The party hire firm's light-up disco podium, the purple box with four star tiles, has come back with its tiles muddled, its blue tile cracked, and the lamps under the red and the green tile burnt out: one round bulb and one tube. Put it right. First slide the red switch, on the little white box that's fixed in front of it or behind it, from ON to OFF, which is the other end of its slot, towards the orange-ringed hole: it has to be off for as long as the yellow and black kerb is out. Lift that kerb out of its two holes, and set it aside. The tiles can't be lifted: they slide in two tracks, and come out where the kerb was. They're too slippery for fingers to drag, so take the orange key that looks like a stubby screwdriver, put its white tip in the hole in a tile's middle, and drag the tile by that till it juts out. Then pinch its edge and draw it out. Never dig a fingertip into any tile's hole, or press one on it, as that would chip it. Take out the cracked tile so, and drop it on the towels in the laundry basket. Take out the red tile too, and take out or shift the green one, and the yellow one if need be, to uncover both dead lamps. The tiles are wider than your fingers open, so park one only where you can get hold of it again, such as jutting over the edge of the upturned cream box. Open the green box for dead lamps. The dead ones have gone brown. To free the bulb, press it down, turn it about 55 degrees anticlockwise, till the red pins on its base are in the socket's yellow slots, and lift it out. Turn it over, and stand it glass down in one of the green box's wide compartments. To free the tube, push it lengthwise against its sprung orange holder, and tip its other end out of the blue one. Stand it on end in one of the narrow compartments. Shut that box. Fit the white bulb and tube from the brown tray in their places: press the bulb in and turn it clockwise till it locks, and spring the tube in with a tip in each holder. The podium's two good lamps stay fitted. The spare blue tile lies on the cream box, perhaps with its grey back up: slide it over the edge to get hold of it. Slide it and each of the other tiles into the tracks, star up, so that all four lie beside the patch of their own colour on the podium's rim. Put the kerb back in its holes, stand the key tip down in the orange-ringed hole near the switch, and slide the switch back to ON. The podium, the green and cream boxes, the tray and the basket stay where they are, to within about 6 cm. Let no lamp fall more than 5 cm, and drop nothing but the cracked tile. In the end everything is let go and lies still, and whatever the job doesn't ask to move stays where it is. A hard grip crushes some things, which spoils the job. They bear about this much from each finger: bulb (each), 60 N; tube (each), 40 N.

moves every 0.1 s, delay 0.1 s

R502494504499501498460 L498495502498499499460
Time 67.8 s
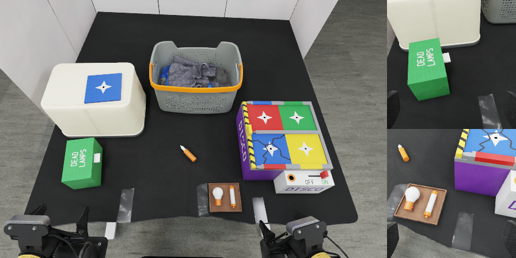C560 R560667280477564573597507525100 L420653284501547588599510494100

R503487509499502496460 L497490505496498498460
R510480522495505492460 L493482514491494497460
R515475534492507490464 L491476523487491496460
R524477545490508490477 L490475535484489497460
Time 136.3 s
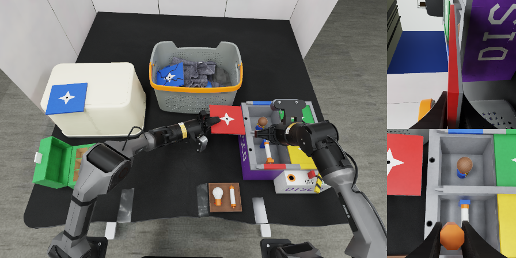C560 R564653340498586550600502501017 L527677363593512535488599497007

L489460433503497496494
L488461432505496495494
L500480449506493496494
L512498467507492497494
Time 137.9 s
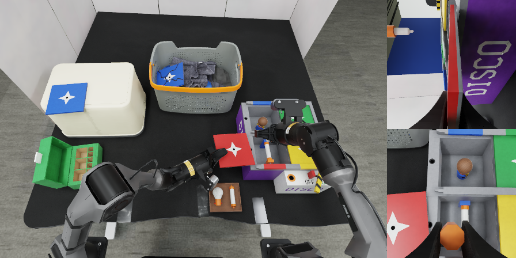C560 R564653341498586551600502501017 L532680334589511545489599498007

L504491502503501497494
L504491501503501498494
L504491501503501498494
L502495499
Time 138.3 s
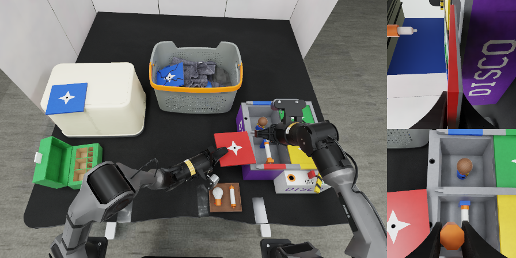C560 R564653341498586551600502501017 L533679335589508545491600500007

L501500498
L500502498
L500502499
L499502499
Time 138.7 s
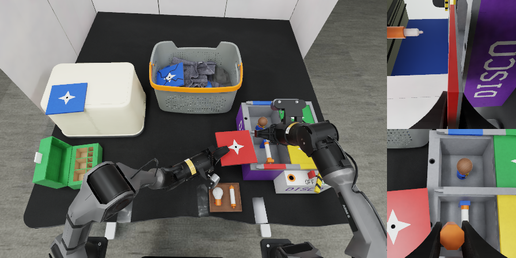C560 R564653341498586551600502501017 L534678335589507545492600501007

L499502499
L499502500
L499502500
L499502499
L499502500
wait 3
L500506501
L500510502499500499494
L500514502
L501514503
L501507503
L501505503
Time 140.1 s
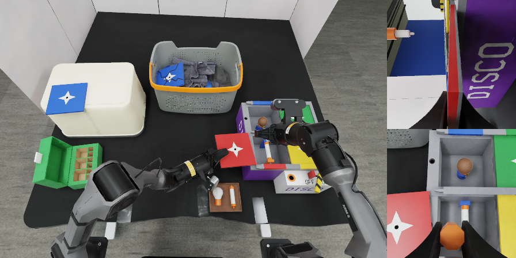C560 R564653341498586551600502501017 L534681335589506544493600501007

L501504500
L502504496
L502504493
L502504490
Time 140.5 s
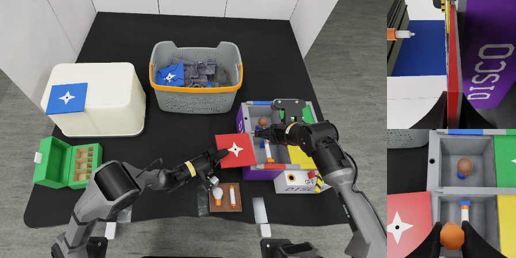C560 R563653341498586551600502501017 L534682334590506544493600501007

L501505494
L500505498
L503505503500504501494
L506505506500508501494
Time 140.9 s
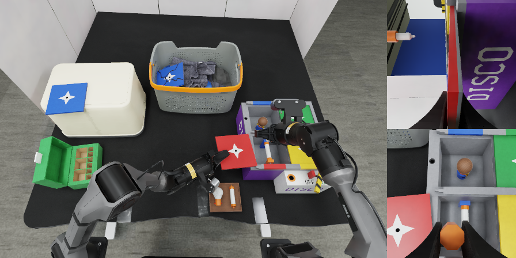C560 R564653341498586551600502501017 L534682333589505545494600501007

L508504508500510501494
L508505508499511501494
L505505506499507501494
L503505503499504501494
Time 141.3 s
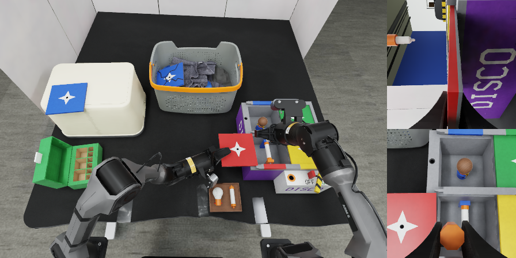C560 R564653341498586551600502501017 L536682336593505536494600502007

L502505501
L502505500
L505505501
L509505501
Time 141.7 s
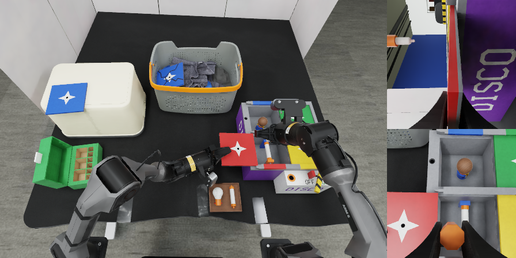C560 R563653341498586551600502501017 L536682336594504534495600502007

L511505501499500500494
L513505501
L513504501499500499494
L512504502
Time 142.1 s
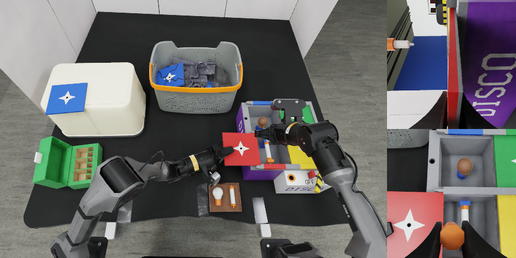C560 R563653341498586551600502501017 L540682336594503533496600502007

L508504501
L504503501
L502504501
L502504500
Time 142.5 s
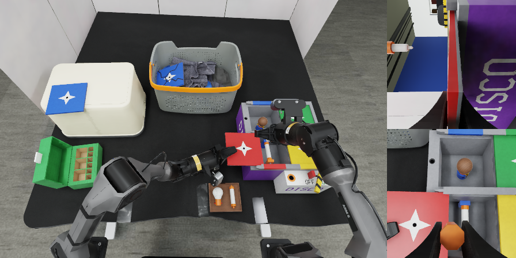C560 R563653341498586551600502501017 L542682336594503533496600502007

L502503500
L502503500
L501503501
L500503501
L500503501
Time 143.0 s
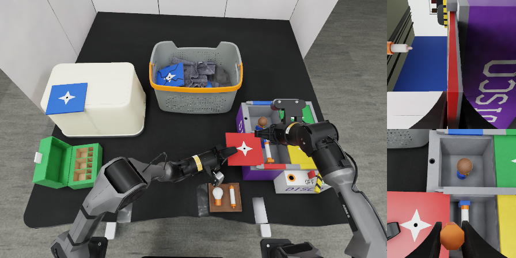C560 R563653341498586551600502501017 L542682336594503533496600502007

L500503500
L499502500
L499502501
L499502500
L499502500
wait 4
R495504500 L503501500
R491509501499501500490 L506500500500500499494
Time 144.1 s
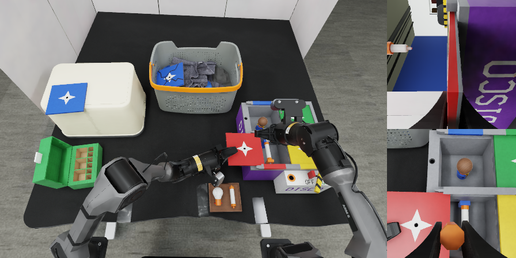C560 R563653341498586551600502501017 L542682336594503533497600501007

R481518500 L515500501
R475524500499503499490 L522499501500500498494
R479520500 L521499500
R485514501 L516499500
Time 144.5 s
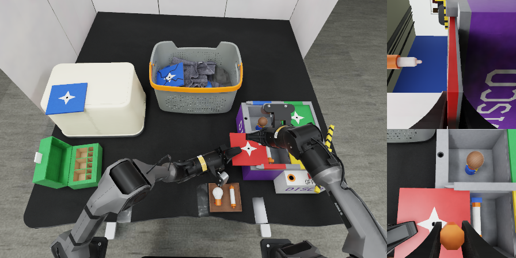C560 R557659341498587549600502500017 L547682336594502533498600501007

R493505501 L509499500
R497501501 L505499500
L503499500500500499514
L502499500500500499514
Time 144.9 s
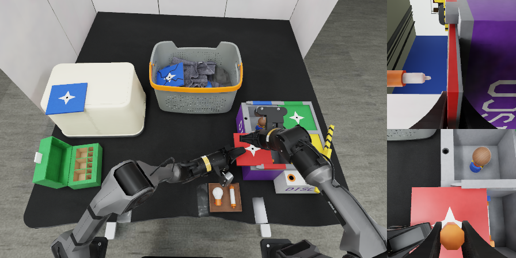C560 R555662341500587549600502498017 L550683336594502533498600501009

L502499500500500499510
L501495500
L501493501
L501494501
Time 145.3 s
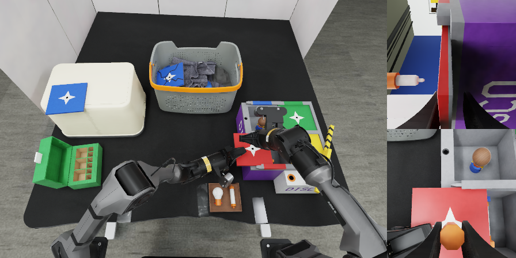C560 R555662341500587549600501498017 L550684336594503533497600501020

L500495501
R500501500 L500496500
R501506500 L493496498499500500500
R502510501 L486497496499500501500
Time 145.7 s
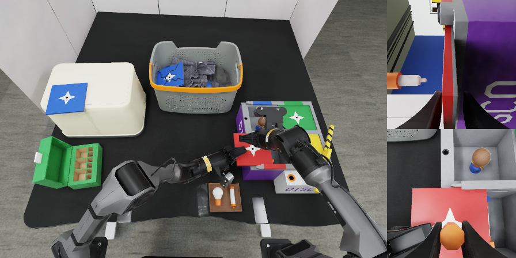C560 R555662341500587550600501498017 L550683336594502534497600501020

R502511501 L473499491498500504500
R501509501 L463501486497500507500
R502506501 L466501488497500507500
R502503501 L474501490498500506500
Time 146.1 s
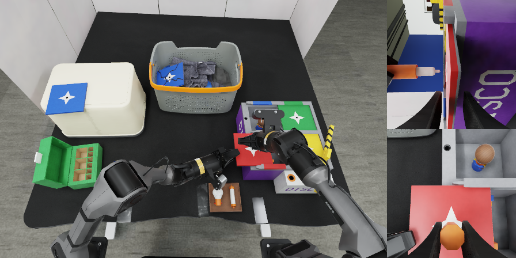C560 R554665341500587549600501499017 L542683333594507534493600498020

R502501501 L486501494499501504500
R502500501 L492502497
R502500501 L495503498
R502500501 L496504499
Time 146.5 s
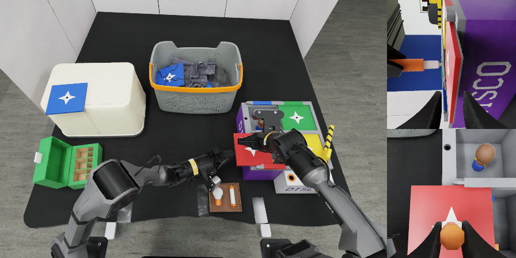C560 R554666341499587550600501499017 L538682332594510534491600498020

L496504499
L497504499
L497504499
L498503499
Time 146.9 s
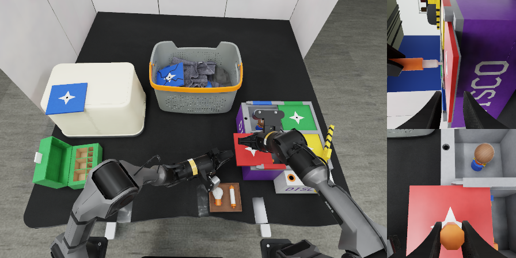C560 R555666341500587549600501499017 L537682332594511533489599498020

hold
hold
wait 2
R499501499501501501490
R498502499
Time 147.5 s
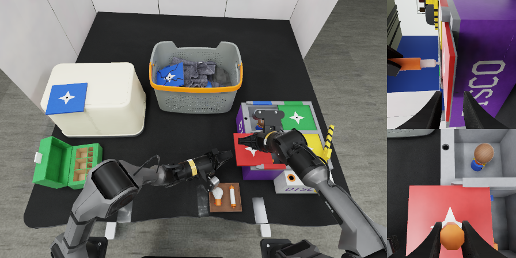C560 R555666341500587549600501499017 L537683331594512533489599497020

R498502499
R498501498
R499501498
R499501498
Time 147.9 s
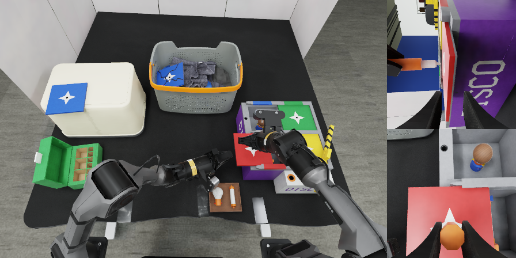C560 R555666341500587550600502497017 L537683331594512533489599497020

R499503499
R500505499
R500504500
R500503500
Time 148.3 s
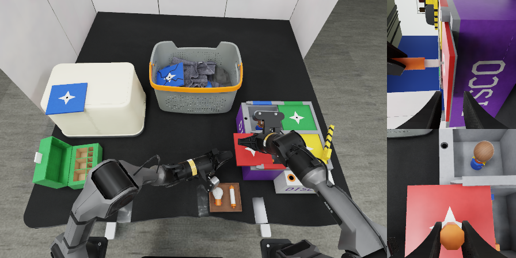C560 R555668341500587550600502497017 L537683331594512533489599497020

R503501500
R505502500
R513502500
R521501500
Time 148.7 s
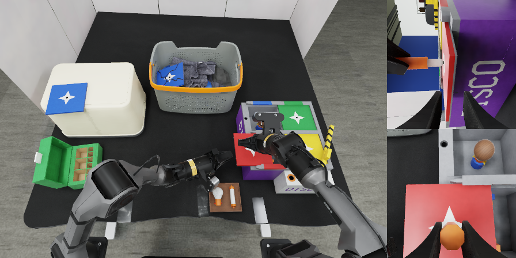C560 R556669341500587550600502497017 L537683331594512533489599497020

R530500500
R535499500
R534499500
R531499500
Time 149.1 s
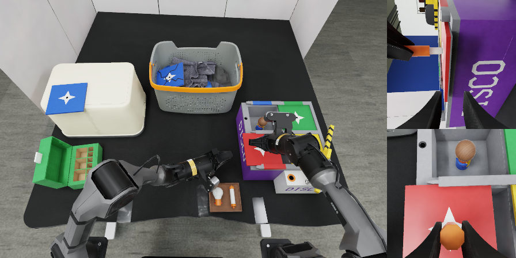C560 R565669341500587550600502497017 L537683331594512533489599497020

R520499500
R511499499
R503496499
R501492499500499499490
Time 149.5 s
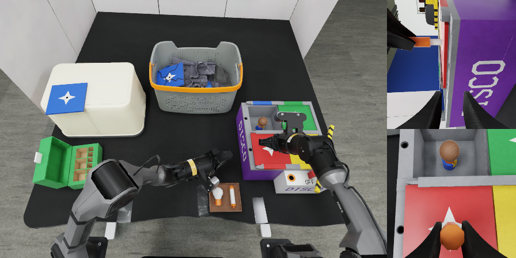C560 R571669341499587550600502498017 L537683331594512533489599497020

R499483498
R498473498
R499475498
R499482498
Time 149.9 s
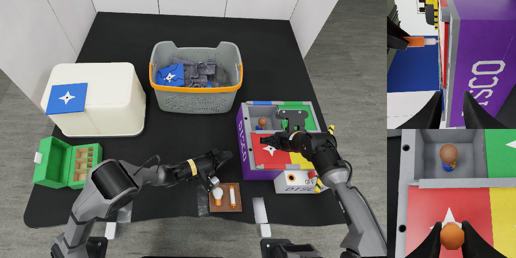C560 R572665341500587549600501498017 L537683331594512533489599497020

R499490498
R499494498
R499494498
R499494498
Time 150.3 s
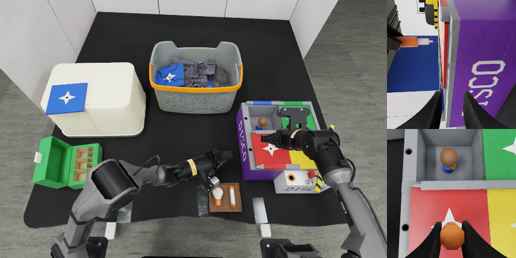C560 R572663341500587549600501498017 L537683331594512533489599497020

R499494499
R499495499
R500497499
hold
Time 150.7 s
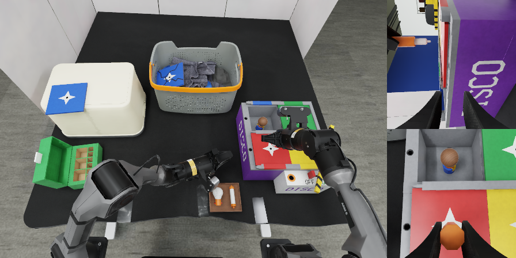C560 R571662341500587550600501498017 L537683331594512533489599497020

hold
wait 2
R505492512502500500490 L506493511502497498509
R509483524504501500490 L513486521505495495509
R521480543504500500490 L520480545507488493500
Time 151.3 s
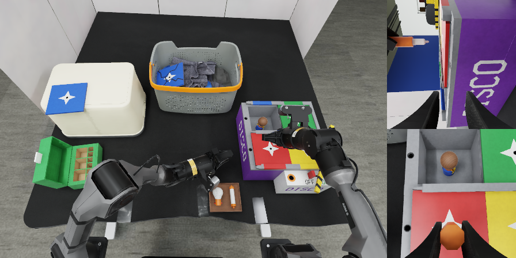C560 R572659343500586552600501498017 L538682333593510534490599498026

R532485556 L523480563508481491500
R543495560 L519492568504477493500
R548503559498499499490 L514505565501476494500
R552514551498498499490 L506518545497482498500
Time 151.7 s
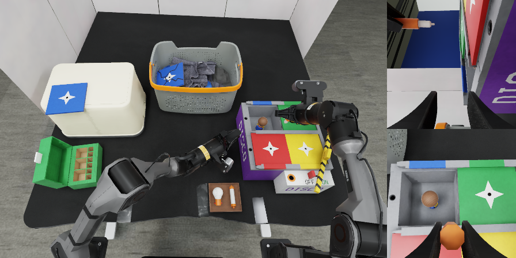C560 R584653361501584555600500497017 L545676353585498553499600505028

R553521545497497500490 L501525527495488501500
R540530529496497501490 L500519511496494502500
R526536515495498502490 L502509504499497501500
R512531506496499502490 L504502500
